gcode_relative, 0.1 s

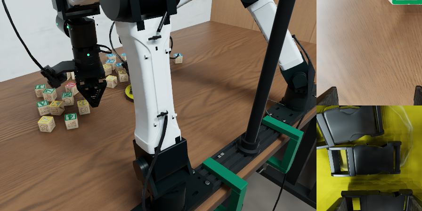R 344 -17 29, -3 -2 -100, 72 -69 0, 42. L 316 217 100, -1 0 -100, 92 -39 -1, 55. Camera -212 458 456, 62 -54 -56, -65 -76 0

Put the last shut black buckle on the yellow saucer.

T1 G91 G1 X0.0 Y0.0 Z0.0 A0.0 B0.0 C0.0 S35.8
T2 G91 G1 X0.0 Y0.0 Z0.0 A0.0 B0.0 C0.0 S54.3
